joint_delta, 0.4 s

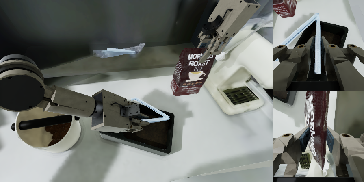R joints 59 85 100 36 -7 88 -88, 575 -324 223, 6 7 -100, 100 -1 6, 29. L joints -59 98 31 -84 23 -23 -139, 417 -100 113, 6 -69 -72, -99 4 -13, 11. Base. Head -12 54. Camera 262 -12 497, 57 -18 -80, -19 -98 8

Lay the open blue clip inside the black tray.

R476501497508501484499471 L498516497486501517490489 B500500500 E500500
